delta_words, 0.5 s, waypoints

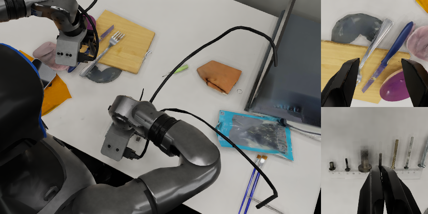R -74 718 199, 0 100 1, -91 -1 41, 3. L -205 665 401, -2 100 -1, -99 -2 17, 49. Camera 756, 0 94 35, 100 0 0

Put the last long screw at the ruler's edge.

R left 7 down 2 tipaway 0 close 3 L up 2 away 3 tipaway 0 open 1
